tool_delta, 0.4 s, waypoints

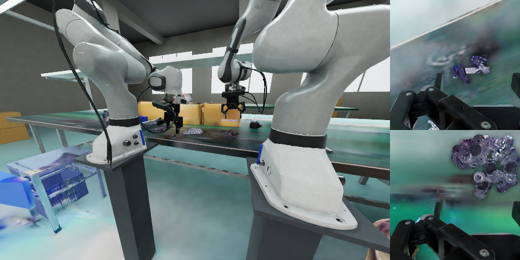R 255 138 770, 11 99 -4, -93 12 34, 88. L -135 197 677, -10 99 7, -72 -12 68, 86. Camera 225, 0 27 96, 100 0 0

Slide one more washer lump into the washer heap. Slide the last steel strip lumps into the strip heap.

R500500500 L502500521500499500501
